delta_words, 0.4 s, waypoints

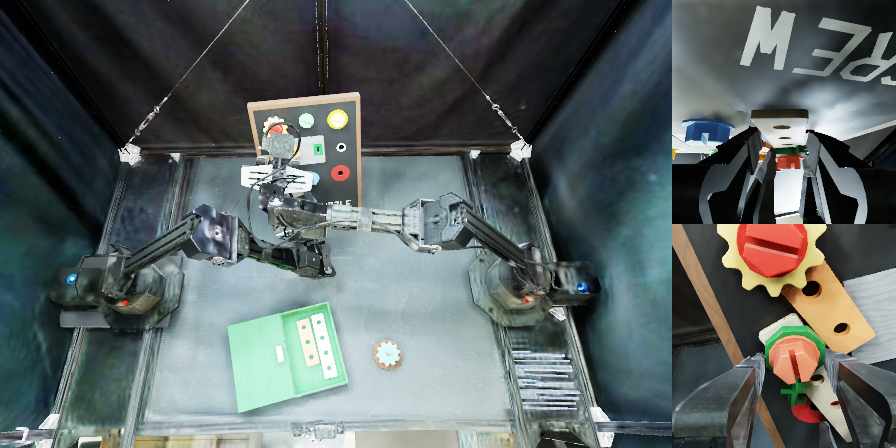R -137 744 538, -11 44 89, 98 21 2, 39. L -105 821 513, -31 -40 86, -95 22 -23, 30. Camera 962, 0 90 44, 100 0 0

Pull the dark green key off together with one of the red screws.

R right 3 up 16 near 25 tipaway 0 close 39 L left 1 up 2 near 2 tipaway 0 close 30
